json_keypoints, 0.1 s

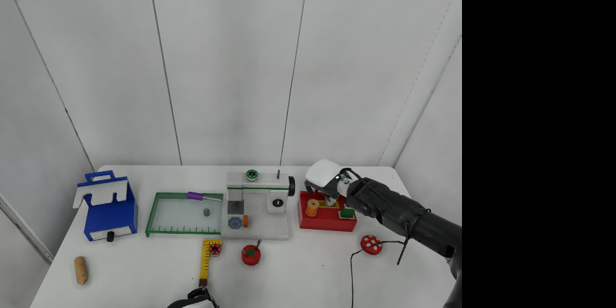R 579 -263 122, -4 3 -100, 77 64 -1, 48, tips -61 117 175, -55 189 167, -41 122 106, -58 127 97, -85 124 93. L 314 93 13, 76 0 -65, -1 -100 -1, 21, tips -6 131 184, -6 173 179, 5 124 115, 24 130 113, 45 130 116. Camera 9 5 828, 74 1 -67, 0 -100 -1
{"right": {"points": [584.3, -265.9, 242.2, 553.4, -284.7, 122.8, 605.6, -240.9, 121.8], "thumb": [-61.5, 117.5, 175.1], "index": [-55.3, 188.6, 166.7], "middle": [-40.7, 121.9, 105.7], "ring": [-58.5, 127.3, 97.2], "little": [-85.2, 123.8, 92.6]}, "left": {"points": [222.4, 92.6, 90.4, 313.8, 72.0, 12.5, 314.1, 113.3, 13.0], "thumb": [-5.7, 131.4, 184.1], "index": [-5.7, 173.0, 179.3], "middle": [4.7, 123.7, 114.7], "ring": [23.5, 129.7, 112.8], "little": [44.6, 130.1, 116.3]}}

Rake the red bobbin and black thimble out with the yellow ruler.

{"right": {"points": [584.4, -265.8, 242.1, 551.2, -286.5, 122.7, 608.0, -238.8, 121.7], "thumb": [-61.3, 118.1, 175.1], "index": [-55.3, 188.2, 166.8]}, "left": {"points": [220.2, 78.9, 92.5, 311.2, 68.0, 14.4, 311.6, 87.9, 14.6], "thumb": [-5.7, 131.1, 184.2], "index": [-5.8, 172.5, 179.2]}}
